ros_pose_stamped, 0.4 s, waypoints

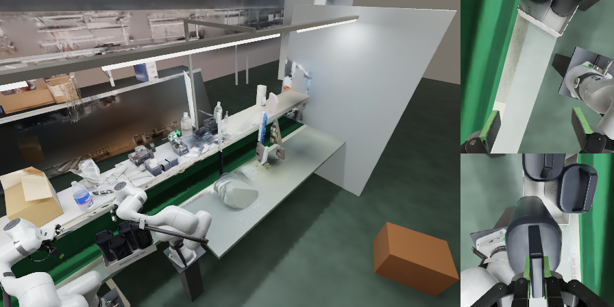R 139 -125 423, 8 -3 -100, 99 -14 8, 17. L 228 303 424, 4 -13 -99, -94 -34 0, 91. Camera -933 38 1635, 58 -55 -60, -69 -72 0
right_pose: {position: {x: 0.1386, y: -0.1253, z: 0.4231}, orientation: {x: 0.756, y: 0.653, z: 0.019, w: 0.038}}
right_gripper: {position: 0.0173}
left_pose: {position: {x: 0.2277, y: 0.3032, z: 0.4242}, orientation: {x: 0.818, y: -0.571, z: 0.057, w: 0.042}}
left_gripper: {position: 0.0906}

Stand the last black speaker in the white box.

right_pose: {position: {x: 0.1639, y: -0.1191, z: 0.4231}, orientation: {x: 0.776, y: 0.629, z: 0.033, w: 0.047}}
right_gripper: {position: 0.0002}
left_pose: {position: {x: 0.2277, y: 0.3035, z: 0.4241}, orientation: {x: 0.818, y: -0.571, z: 0.057, w: 0.042}}
left_gripper: {position: 0.0908}
